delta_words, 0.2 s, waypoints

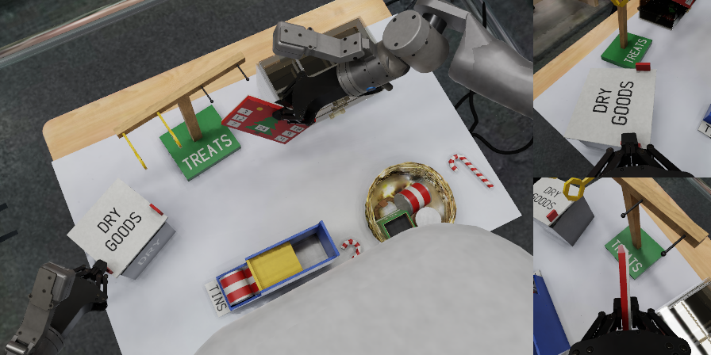R 20 807 339, -71 70 -8, 4 15 99, 10. L -269 864 91, 32 57 76, 92 1 -40, 0. Camera 1012, 0 96 27, 100 0 0

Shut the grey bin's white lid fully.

R left 8 up 4 away 2 tipaway 2 ccw 4 tipright 3 close 10 L right 3 down 9 near 3 tipaway 0
